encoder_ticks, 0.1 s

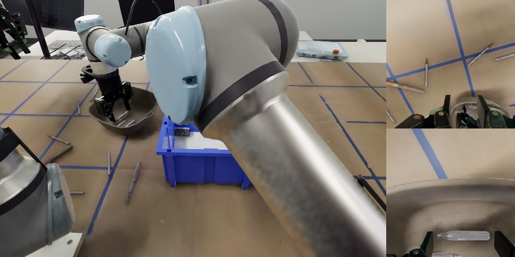R joints 132 -29 43 -103 -91 -20, 542 284 21, -2 -5 -100, 89 -46 0, 74. L joints -55 -100 -92 -86 79 -39, 530 522 254, 0 -23 -97, 97 -26 6, 34. Camera -68 -18 508, 74 5 -67, 5 -100 -2
3553,1722,2542,881,1007,1819,74,1420,915,1005,1071,2951,1600,34

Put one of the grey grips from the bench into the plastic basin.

3553,1721,2541,883,1007,1819,74,1420,915,1005,1071,2951,1600,33
